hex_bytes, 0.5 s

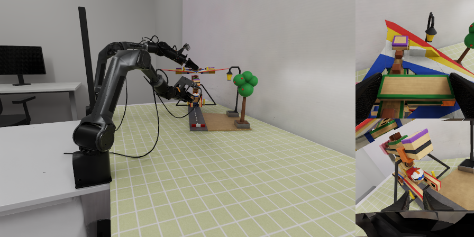R 54 182 1064, 48 21 85, 76 38 -52, 24. L 103 38 1177, 88 47 -4, -4 -1 -100, 95. Camera 319, 0 28 96, 100 -1 0

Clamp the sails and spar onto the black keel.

7EF80C7FA8077FC80BC2D75F8018417FB7F9806745
